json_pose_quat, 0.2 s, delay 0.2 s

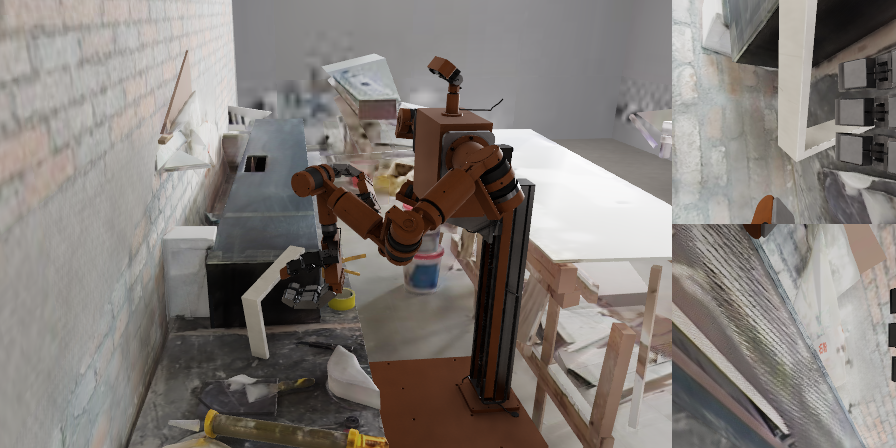R 332 -434 245, 92 -2 -39, 2 100 0, 114, tips -129 -30 147, -226 -162 111, -204 -195 108, -176 -221 95. L 545 366 267, 100 -6 0, -4 -69 -72, 72, tips -133 53 134, -164 135 130, -141 163 128, -113 186 116. Camera 565 1836 960, -10 -93 -34, -99 11 0
{"right": {"position": [0.332, -0.434, 0.245], "rotation": [0.552, 0.011, 0.834, -0.006], "gripper": 0.114, "thumb": [-0.129, -0.030, 0.147], "index": [-0.226, -0.162, 0.111], "middle": [-0.204, -0.195, 0.108], "ring": [-0.176, -0.221, 0.095]}, "left": {"position": [0.545, 0.366, 0.267], "rotation": [0.259, -0.642, 0.296, -0.658], "gripper": 0.072, "thumb": [-0.133, 0.053, 0.134], "index": [-0.164, 0.135, 0.130], "middle": [-0.141, 0.163, 0.128], "ring": [-0.113, 0.186, 0.116]}}

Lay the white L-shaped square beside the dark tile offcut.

{"right": {"index": [-0.225, -0.162, 0.112]}, "left": {"position": [0.558, 0.341, 0.220], "rotation": [0.275, -0.487, 0.487, -0.671], "thumb": [-0.134, 0.054, 0.133], "index": [-0.163, 0.134, 0.131], "middle": [-0.141, 0.164, 0.128], "ring": [-0.113, 0.187, 0.115]}}
